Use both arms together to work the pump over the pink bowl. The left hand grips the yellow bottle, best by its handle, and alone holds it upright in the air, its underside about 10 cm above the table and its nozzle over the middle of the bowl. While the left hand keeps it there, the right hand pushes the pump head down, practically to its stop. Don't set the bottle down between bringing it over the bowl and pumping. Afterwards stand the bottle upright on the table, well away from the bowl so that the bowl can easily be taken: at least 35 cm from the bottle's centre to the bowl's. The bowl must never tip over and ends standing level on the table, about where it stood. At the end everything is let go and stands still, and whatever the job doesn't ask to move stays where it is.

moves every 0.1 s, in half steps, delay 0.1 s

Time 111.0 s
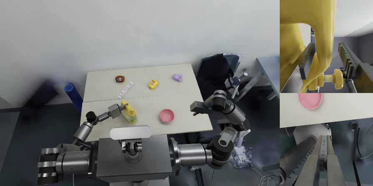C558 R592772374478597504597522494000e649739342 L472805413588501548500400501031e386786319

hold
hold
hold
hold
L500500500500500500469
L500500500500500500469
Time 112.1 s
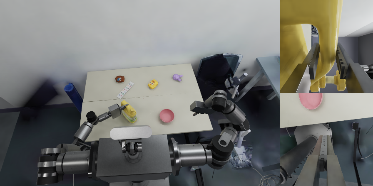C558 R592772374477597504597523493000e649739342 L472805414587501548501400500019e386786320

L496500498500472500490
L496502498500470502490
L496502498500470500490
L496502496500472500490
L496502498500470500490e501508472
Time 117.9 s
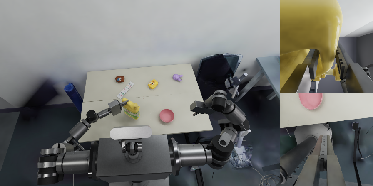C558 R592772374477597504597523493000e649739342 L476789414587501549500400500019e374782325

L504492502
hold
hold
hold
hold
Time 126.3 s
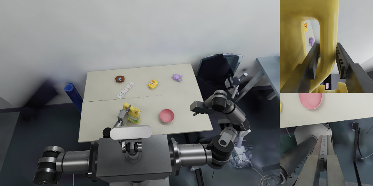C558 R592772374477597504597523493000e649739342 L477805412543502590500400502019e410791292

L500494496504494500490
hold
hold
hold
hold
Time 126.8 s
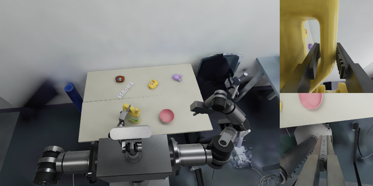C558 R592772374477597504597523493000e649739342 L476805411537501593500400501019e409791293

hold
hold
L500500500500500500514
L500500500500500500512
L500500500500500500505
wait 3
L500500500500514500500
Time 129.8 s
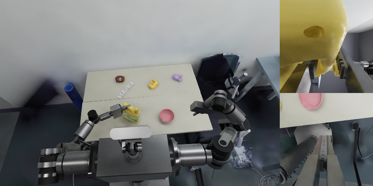C558 R592772374477597504597523493000e649739342 L477805412590502543501400501019e387784323

L502500500500500500482
L500490500
L500480500
L500486500
hold
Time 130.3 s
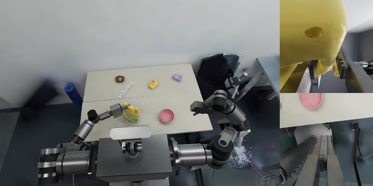C558 R592772374477597504597523493000e649739342 L477803412590501543501400501019e385784323

hold
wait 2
L500488500
L502476500
L504466500
L508462500
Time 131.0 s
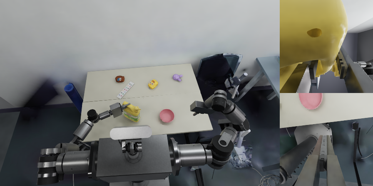C558 R592772374477597504597523493000e649739342 L477799412590501543501400501019e384784323

L514458499
L518454499
L524458501
L528462501
L518478501
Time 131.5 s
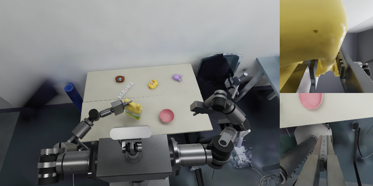C558 R592772374477597504597523493000e649739342 L482788412590501543501400501019e380782326

L504494502
hold
hold
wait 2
L510498503e506498504
L536492506496498496490e521494515
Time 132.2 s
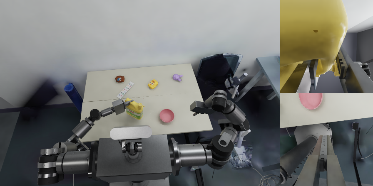C558 R592772374477597504597523493000e649739342 L484786412590501543501400501019e381781328

L568484509492496492490e539486526
L594480511491494490490e556478537
L610478510490494492490e568468544
L618476508490492495490e576460546
L614476506492490500490e578454544
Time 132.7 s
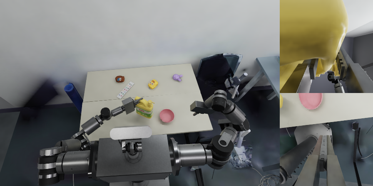C558 R592772374477597504597523493000e649739342 L506782414588499547494400508019e393776336

L602478503496488502490e576450538
L586480502500486504490e571450530
L568480501504488506490e561452523
L546482504504490504490e545462516
L524488503504494504490e526478507
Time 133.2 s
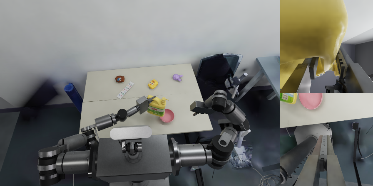C558 R592772374477597504597523493000e649739342 L528778415582502557496400509019e410764344

L508494502e510492503
hold
hold
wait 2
R489496511502502502500e494504506
R460488538507506510500e475512523
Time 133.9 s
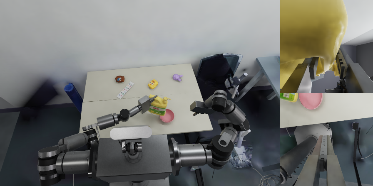C558 R592772374477597504597523493000e648740343 L530777416581503558498400508019e413762345

R424478570511512521500e450522542
R393468593511518529500e425528556
R375462600510520533500e407530561
R365462593506520534500e395532557
R366464581502520534500e391528547
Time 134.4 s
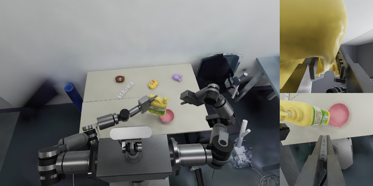C558 R568764396458589517587545482000e632745354 L530777416581503558498400508019e413762345

R379468564498518530500e400522535
R406478543497514522500e419516524
R443488523497508512500e449510511
R478494509e480504505
R494498502
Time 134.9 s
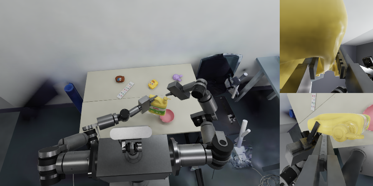C558 R544759408444579522574561471000e612750362 L530777416581503558498400508019e413762345

hold
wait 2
R500508500
R500516498
R498520498
R498520500
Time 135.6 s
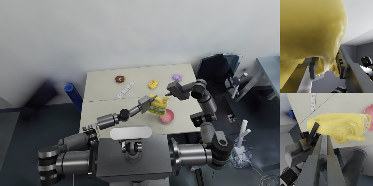C558 R544760408443579522573561470000e612751361 L530777416581503558498400508019e413762345

R498520500
R498518498
R498518498
R498516498
R498514500
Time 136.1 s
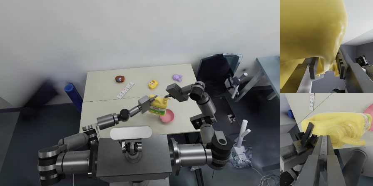C558 R543765408443579522573561470000e612755359 L530777416581503558498400508019e413762345

R500514500
R500512500
R500512500
R498510500e490514495
R498510500e488514495
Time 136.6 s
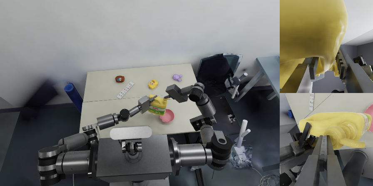C558 R543767408443579523573562470000e612757358 L530777416581503558499400507019e413762345

R500510500
R500510500
R500508500
R500508500
R500506500
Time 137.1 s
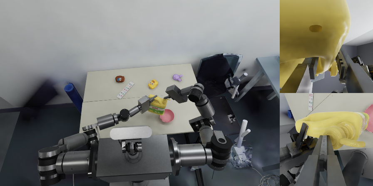C558 R543770408443579523573562470000e611759357 L530777416581503559499400507019e413762345

R500506500
R500506500
R500506500
R498506500
R498506500
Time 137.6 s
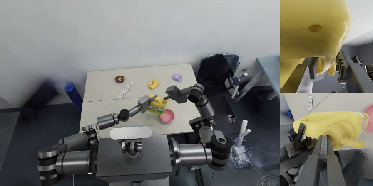C558 R543771408443579523573562470000e611759356 L530777416581503559499400507019e413762345

R500506500
R500506500e490510495
R500506500e488510495
R498506500
R500506500
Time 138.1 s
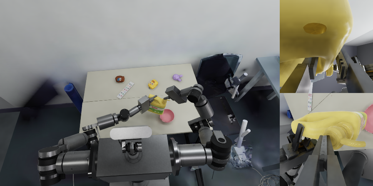C558 R543772408443579523573562470000e610761356 L529778416581503559499400507019e413762345

R500502498
hold
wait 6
R500488500
R500476500
R502460500
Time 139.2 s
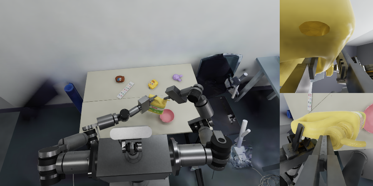C558 R543771408443579523573562470000e610760356 L529777416581503559498400508020e413762345

R504450498
R520442491
R537440486
R553442481
R563444475e562460503
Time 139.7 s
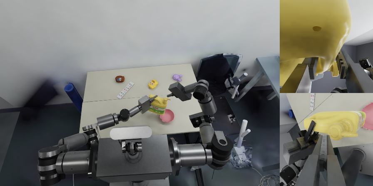C558 R548758406443579522573561470000e612752361 L530777416581503558497400508019e413762345

R555454479e566462497
R545466482
R522482491
R506496498
hold
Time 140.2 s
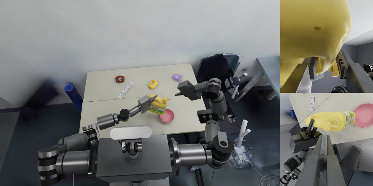C558 R559749402443579523573561470000e622745361 L530777416581503558498400508019e412762345

hold
L486508505498498498490e490508497
L443534523496492498490e464528492
L390564540496484498490e429548482
L343582548496480498490e401560471
L311584544496478498490e380562458
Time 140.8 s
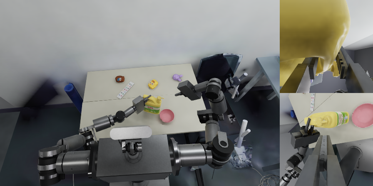C558 R559749402443579523573561470000e622745361 L514785421577502564494401510019e402768342

L298578532498476500490e373554447
L303564516502478502490e377542442
L328544503504484502490e389526444
L368526495504490502490e414514454
L420514494502494502490e447506471
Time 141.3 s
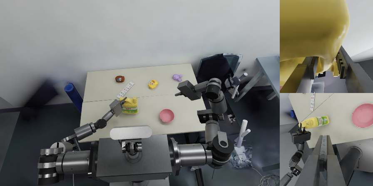C558 R559749402443579523573561470000e622745361 L469800427565502576493401508019e374779330

L470506496e481502489
L494500498
L500500500
hold
hold
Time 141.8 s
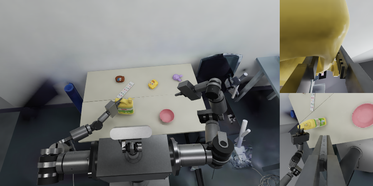C558 R559749402443579523573561470000e622745361 L459802426563502578494400507019e368780326

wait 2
R500500500500500500540 L500502500
R500500500500500500540 L500506500
R500498500500500500540 L500508500e515516479
R500500500500500500538e524488493 L500508500e519520475
R500500500500500500526e528488491 L500510498
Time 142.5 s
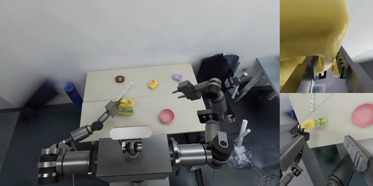C558 R559749402443579522573561470062e622745361 L459803426563502578494400507019e369781324

R502500500500500500505 L500508500
L500506500
Le511508489
L500504500e513510485
L500506500
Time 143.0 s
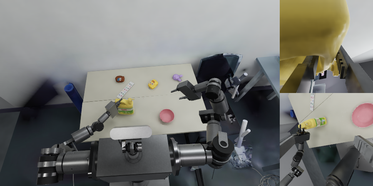C558 R559749402443579522573561470078e624744360 L459804426563502578494400507019e371783322

Re514492495 L500506498
Re514494495 L500506500
L500506500
L500504500e508506492
L500506500e508506490
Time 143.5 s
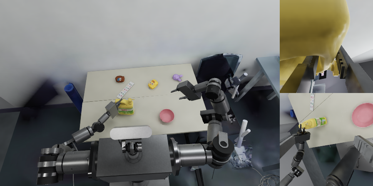C558 R559749402443579522573561470078e626743360 L459805426563502578493400507019e372783322

L502506500
L500506500
L500504498
hold
L500504498
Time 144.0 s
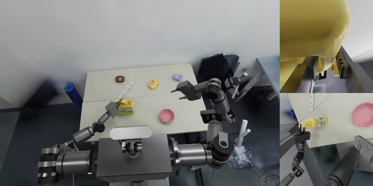C558 R559749402443579522573561470078e626743360 L459805426563501578493400506019e373784321

hold
hold
L500500500500500500514
L500500500500500500512
L500502500500500500505
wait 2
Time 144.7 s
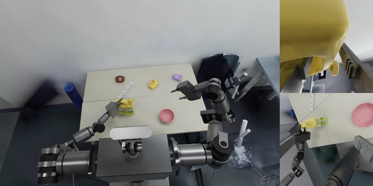C558 R559749402443579522573561470078e626743360 L459805426563501578492401507031e373784321

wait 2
L492498492
L485498481
L483500479
L483502479
L481502479
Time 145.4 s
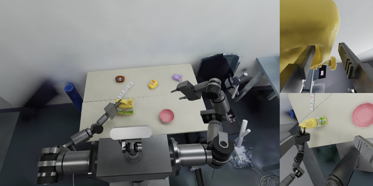C558 R559749402443579522573561470078e626743360 L457805423563501578492401507031e370785317

L483502479
L483502479
L485502481
L487502483
L491502488
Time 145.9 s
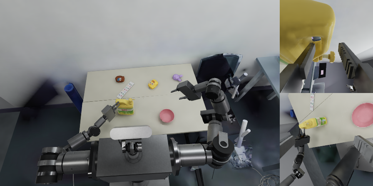C558 R559749402443579522573561470078e626743360 L452805418563501578492401507031e367787311

L489492487
L487480483
L485468481
L485460479
L491478486
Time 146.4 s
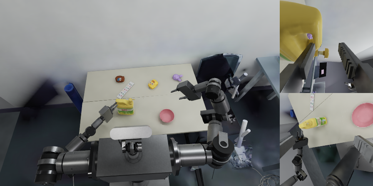C558 R559749402443579522573561470078e626743360 L449799414563501578493400507031e370790301

L498498496
Le492498506
Le488498505
hold
hold
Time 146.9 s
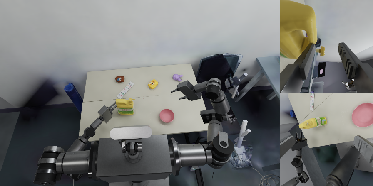C558 R559749402443579522573561470078e626743360 L448798412563501578493401507031e376792295

hold
L492486494502500502540
L485472485502500502540
L483460479500500500528
L483452477500500500507
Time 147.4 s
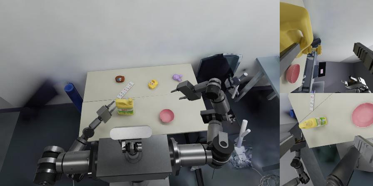C558 R559749402443579522573561470078e626743360 L447795411563501578494400506071e378793292

L485462481
L489472485
L494486492
L498496498
hold
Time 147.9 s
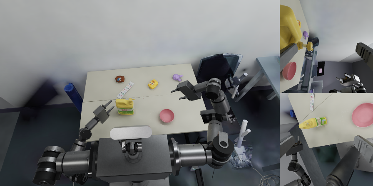C558 R559749402443579522573561470078e626743360 L443785407563501578494400506077e384794286

hold
hold
hold
hold
hold
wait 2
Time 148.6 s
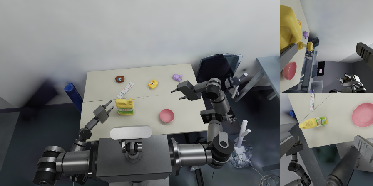C558 R559749402443579522573561470078e626743360 L443786407563501578494400506077e384794286

hold
hold
hold
hold
hold
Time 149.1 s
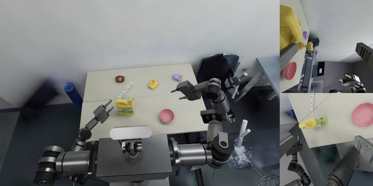C558 R559749402443579522573561470078e626743360 L443786407563501578494400506077e384794286

done
